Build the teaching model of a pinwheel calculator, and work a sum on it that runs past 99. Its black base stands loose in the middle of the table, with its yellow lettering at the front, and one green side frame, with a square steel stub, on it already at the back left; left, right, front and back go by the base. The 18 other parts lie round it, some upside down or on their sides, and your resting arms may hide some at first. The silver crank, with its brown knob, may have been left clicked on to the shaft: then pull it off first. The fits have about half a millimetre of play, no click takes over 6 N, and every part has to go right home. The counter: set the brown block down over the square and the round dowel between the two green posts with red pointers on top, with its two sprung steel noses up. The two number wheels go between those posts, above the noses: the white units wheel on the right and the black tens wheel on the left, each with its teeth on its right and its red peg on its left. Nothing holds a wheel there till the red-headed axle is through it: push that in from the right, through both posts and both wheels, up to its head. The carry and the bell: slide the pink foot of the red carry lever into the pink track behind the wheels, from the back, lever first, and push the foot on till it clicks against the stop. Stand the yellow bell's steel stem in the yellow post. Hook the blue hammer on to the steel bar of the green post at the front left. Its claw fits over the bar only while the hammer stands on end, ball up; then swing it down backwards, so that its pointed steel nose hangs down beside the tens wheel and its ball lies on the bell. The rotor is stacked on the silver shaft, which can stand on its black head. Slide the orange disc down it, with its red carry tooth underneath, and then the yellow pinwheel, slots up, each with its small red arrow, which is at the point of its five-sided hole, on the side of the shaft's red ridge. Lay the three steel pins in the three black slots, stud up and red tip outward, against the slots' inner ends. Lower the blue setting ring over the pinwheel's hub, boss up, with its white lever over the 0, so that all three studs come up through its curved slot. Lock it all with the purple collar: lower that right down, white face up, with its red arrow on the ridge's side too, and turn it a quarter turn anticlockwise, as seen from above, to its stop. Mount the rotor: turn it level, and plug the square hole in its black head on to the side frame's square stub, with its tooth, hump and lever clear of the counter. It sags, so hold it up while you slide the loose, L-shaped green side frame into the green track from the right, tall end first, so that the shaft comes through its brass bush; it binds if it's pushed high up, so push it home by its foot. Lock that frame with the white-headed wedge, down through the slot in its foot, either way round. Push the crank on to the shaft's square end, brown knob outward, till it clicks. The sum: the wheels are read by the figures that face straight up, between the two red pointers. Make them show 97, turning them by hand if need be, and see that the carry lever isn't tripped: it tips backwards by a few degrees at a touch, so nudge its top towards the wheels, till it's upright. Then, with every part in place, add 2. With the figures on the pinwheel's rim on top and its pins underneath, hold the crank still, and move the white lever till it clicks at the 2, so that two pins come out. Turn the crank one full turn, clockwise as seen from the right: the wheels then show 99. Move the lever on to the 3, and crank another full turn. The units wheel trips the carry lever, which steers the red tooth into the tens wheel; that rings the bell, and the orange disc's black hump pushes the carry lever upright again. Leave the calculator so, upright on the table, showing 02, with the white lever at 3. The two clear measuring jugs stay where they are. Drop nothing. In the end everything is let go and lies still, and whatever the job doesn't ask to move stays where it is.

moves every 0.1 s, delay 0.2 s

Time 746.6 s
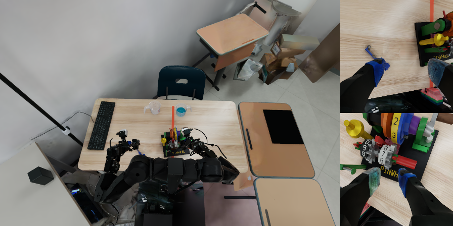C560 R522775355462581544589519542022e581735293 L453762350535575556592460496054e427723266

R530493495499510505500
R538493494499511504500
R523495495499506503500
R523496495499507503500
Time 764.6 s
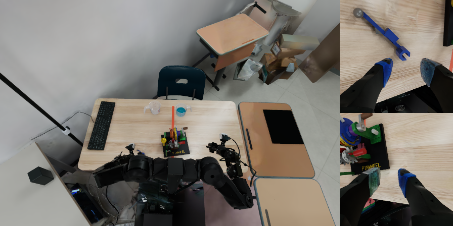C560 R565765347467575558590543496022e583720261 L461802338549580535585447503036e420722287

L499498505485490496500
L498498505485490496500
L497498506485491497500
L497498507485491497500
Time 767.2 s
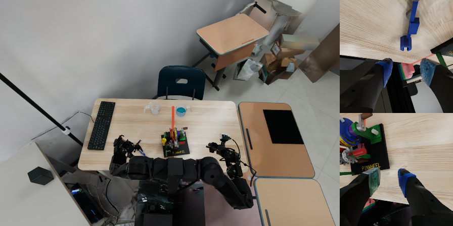C560 R565765347467575558590543496022e583720261 L458803343557580484561471574036e434739299

L505506499498500501500
L504507498
L504506499
L504507498
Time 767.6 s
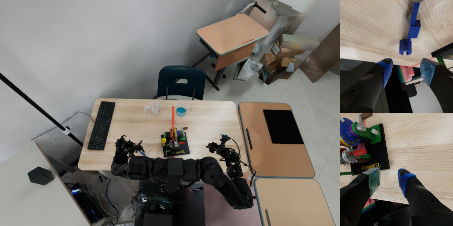C560 R565765347467575558590543496022e583720261 L460805343556581483561473574036e436740299

L504507498500501501500
L504507498
L504505499e507505500
L504505499e507505500
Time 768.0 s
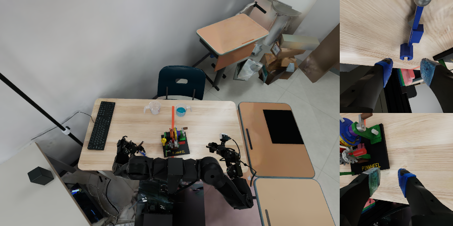C560 R565765347467575558590543496022e583720261 L461808342556581483561474575036e437741300

L506505500
L504506498
L503506498
L501504499
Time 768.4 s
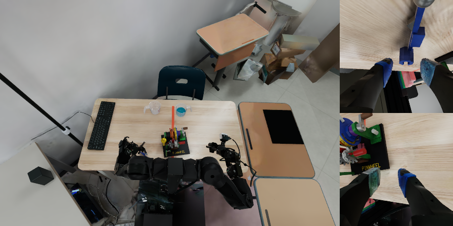C560 R565765347467575558590543496022e583720261 L463810342555581482562474574036e439743300

hold
hold
hold
hold
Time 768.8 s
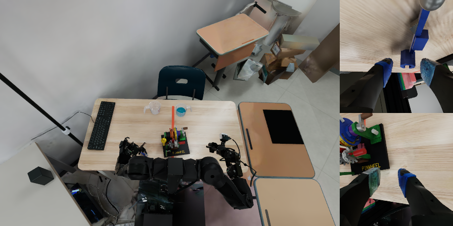C560 R565765347467575558590543496022e583720261 L464812341556581482562474574036e440743300

L500500500500500500465
L500500500500500500465
L500500500500500500479
L500500500500500500483
L500500500500500500483
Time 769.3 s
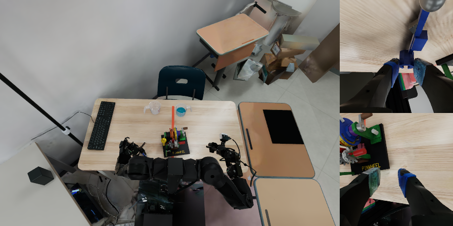C560 R565765347467575558590543496022e583720261 L464812342555581483562474574018e440743300

L500500500500500500483
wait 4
L500485500
L500471500
L499455501
L500446499502502500490
L505456500509507499490
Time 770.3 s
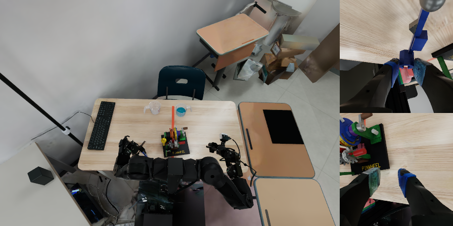C560 R565765347467575558590543496022e583720261 L464804342555581482562475575018e437742297

L510471500514512498490
L513485498515513498490
L513493499515513498490
L512496499515512497490
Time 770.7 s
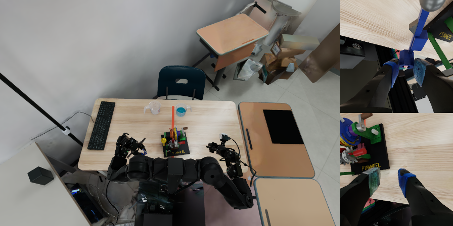C560 R565765347467575558590543496022e583720261 L466789342555583486567467566018e432738292

L513496499515512497490
L513496499514512498490
L514496499514513497490
L513496500515513497490
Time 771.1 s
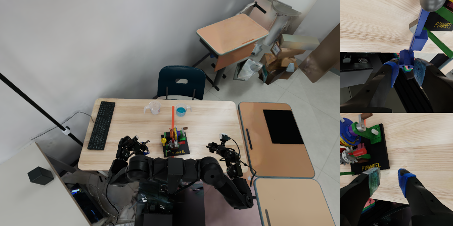C560 R565765347467575558590543496022e583720261 L471786341555583496577451541018e433738287

L512496500515512498490
L512496499515512498490
L512497499515512498490
L512497499514512498490
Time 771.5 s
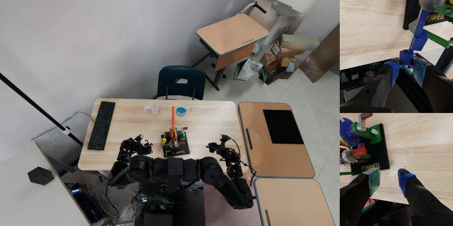C560 R565765347467575558590543496022e583720261 L477784341558581504580442514018e433738284

L513497499514513498490
L513497499514513498490
L513497498514513498490
L513497498515512498490
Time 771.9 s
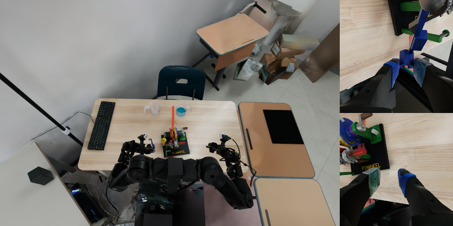C560 R565765347467575558590543496022e583720261 L481782340562578512579440487018e433738282

L513497498514512498490
L514497498514513498490
L514496499514513498490
L514496498514513497490
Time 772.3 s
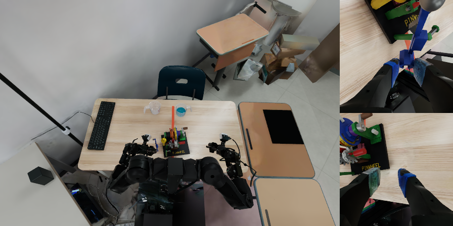C560 R565765347467575558590543496022e583720261 L485781339566573517573444461018e434738280

L513497499514513497490
L513498499514512498490
L512498499514512498490
L513497499514512498490e492495505
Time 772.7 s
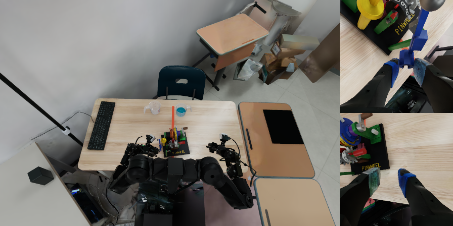C560 R565765347467575558590543496022e583720261 L490779338572567520561453436018e434738280

L512498500514512498490e490494507
L511498498514514499490
L511497500514513498490
L512497501514512498490
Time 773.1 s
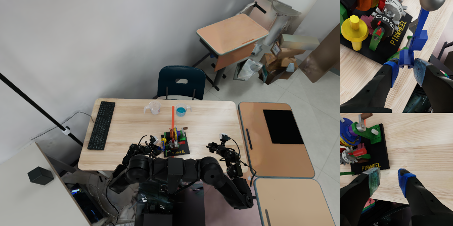C560 R565765347467575558590543496022e583720261 L494779337577561521549466420018e433737281

L510498499514513499490
L511498499514512499490
L510500500512511499490
L508500500508508499490
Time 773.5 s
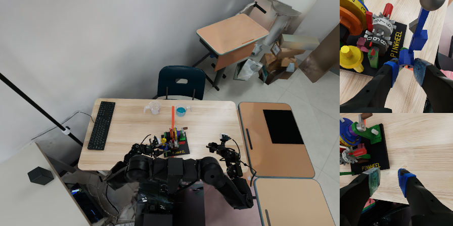C560 R565765347467575558590543496022e583720261 L498778336583553519531486406018e429735286

L505503501504504500490
L504505500502502500490e495496510
L505505500502501500490e494495512
L504506500502502501490
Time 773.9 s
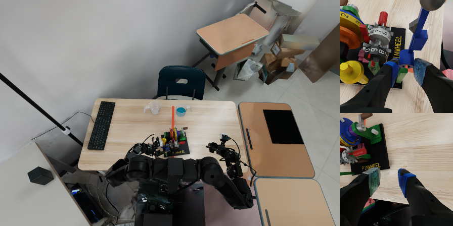C560 R565765347467575558590543496022e583720261 L501779336585550517522496403018e429735290

L503505500
L501503500
Le497497505
Le497496505
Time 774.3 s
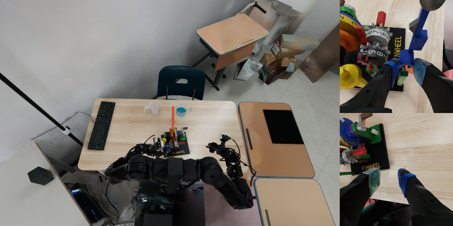C560 R565765347467575558590543496022e583720261 L502781336585550517520498402018e428734293

hold
hold
hold
L499502501
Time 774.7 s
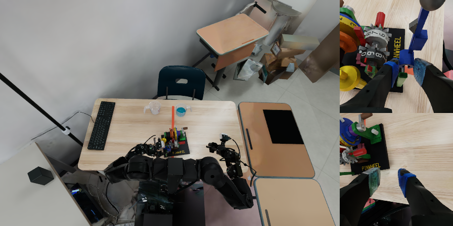C560 R565765347467575558590543496022e583720261 L503782336585550516520498402018e427734294

L497505501500501500490
L498505501
L499504500e495493511
L501503500e494492513
L499505499
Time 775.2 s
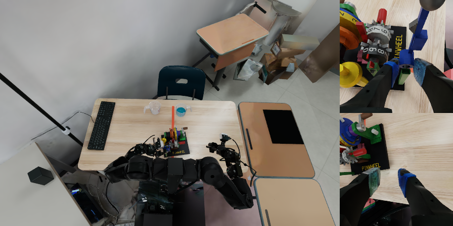C560 R565765347467575558590543496022e583720261 L502783336585549517520498402018e427733294

L500504500
L500503500
L500503501e497496508
L500504500e497495509
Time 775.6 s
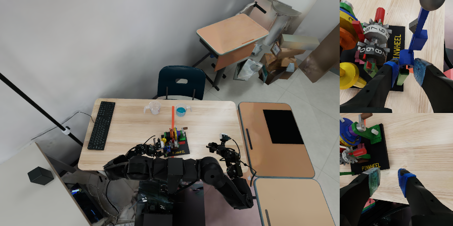C560 R565765347467575558590543496022e583720261 L502784336585550516519498402018e426732297

L500500500500500500490
hold
hold
hold
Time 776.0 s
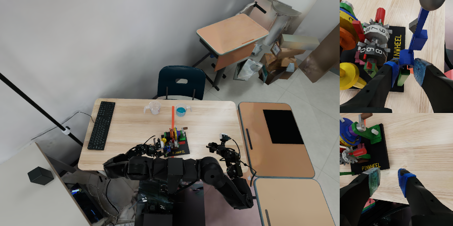C560 R565765347467575558590543496022e583720261 L502784336586549516520498402018e425731299

L501502500
L500503500
L500504500
L500504500
L500505500e499497507
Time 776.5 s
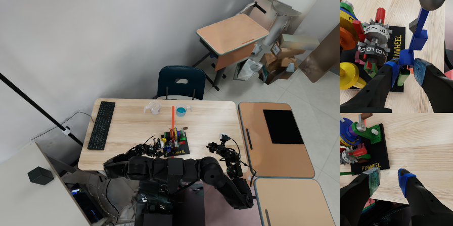C560 R565765347467575558590543496022e583720261 L502784336586549516520497402018e425731300

L500500500500500500490
hold
hold
hold
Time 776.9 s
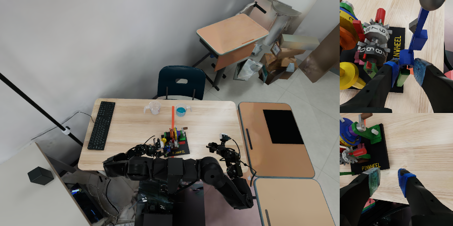C560 R565765347467575558590543496022e583720261 L502784336586548516520497402018e425730301

L499497500
L499493500
L501493500
L501495500
L501497501
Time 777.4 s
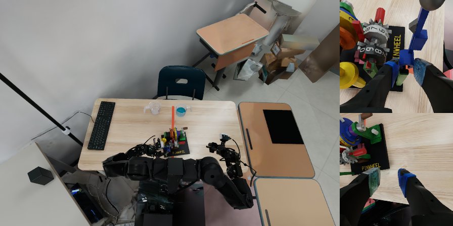C560 R565765347467575558590543496022e583720261 L502784336586549516520497402018e424729301

L501498500
L501498500
L501498500
hold
L500499501501501500490
L499499501502501501490
L499500501
L499502500
L499504501
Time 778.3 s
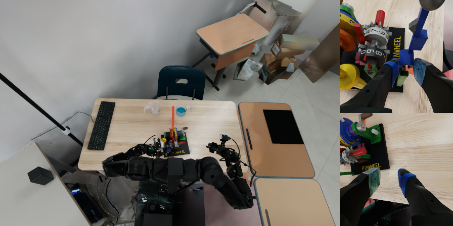C560 R565765347467575558590543496022e583720261 L502783336586549516520498402018e424729301

L499504500
L499505500e499497507
L500505500e499497507
L500506499
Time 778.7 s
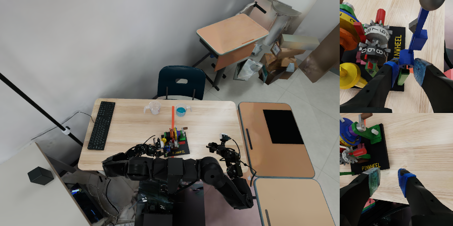C560 R565765347467575558590543496022e583720261 L502783336586549516519499402018e424729301

L499505500
L498505500
L499506500
L499505500
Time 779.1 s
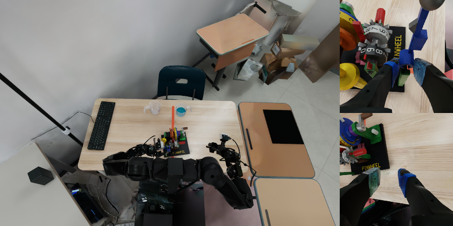C560 R565765347467575558590543496022e583720261 L502784336586549516519499402018e424728303

L500500500500500500490
hold
hold
hold
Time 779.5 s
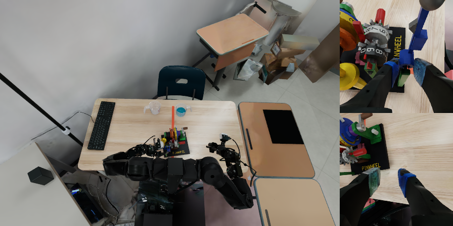C560 R565765347467575558590543496022e583720261 L502784336586548516519498402018e424728303

L499503500
L499504500
L500504500
L500504500
L500505500
L500500500500500500490
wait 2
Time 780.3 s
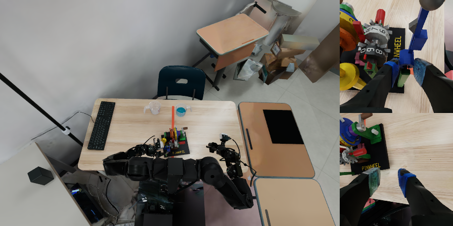C560 R565765347467575558590543496022e583720261 L502784336587547516519498402018e424728303

hold
L499497500
L499493500
L501493499
L501496500
L501497501
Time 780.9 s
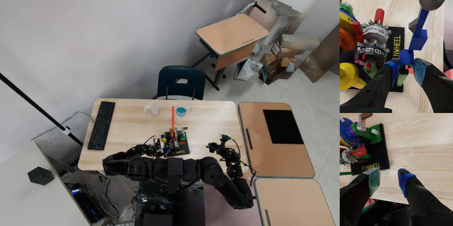C560 R565765347467575558590543496022e583720261 L502784336586548516519498402018e424728303

L501498501
L501498501
L501498500
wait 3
L500499500500500501490
L499499500501501503490
L499501500
L499503501
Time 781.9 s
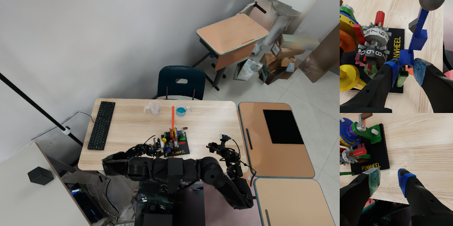C560 R565765347467575558590543496022e583720261 L502783336586548516519498402018e424728303

L499504500
L499505500
L500505499
L500505499
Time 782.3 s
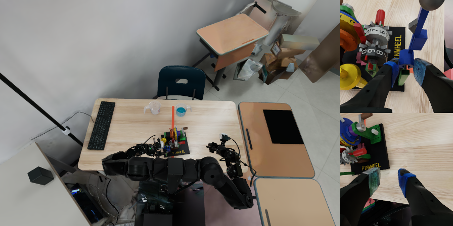C560 R565765347467575558590543496022e583720261 L502783336586549516518499402018e424727303

L499506499
L500506499
L500506498
L500506497
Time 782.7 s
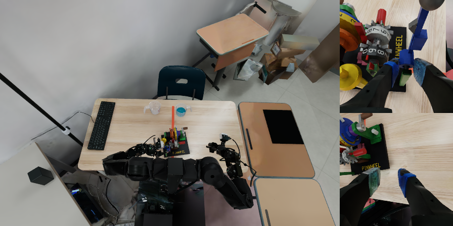C560 R565765347467575558590543496022e583720261 L502784337586549516519500402018e424728303

L500505498
L500500500500500500490
hold
hold
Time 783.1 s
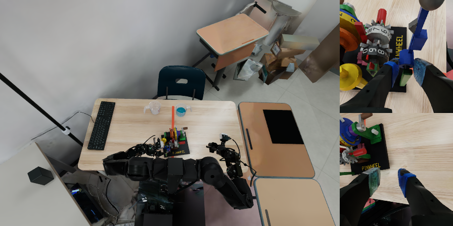C560 R565765347467575558590543496022e583720261 L502784337586548516519500402018e424728303

L499502499
L499498499
L500494499
L501494499
L500497500
hold
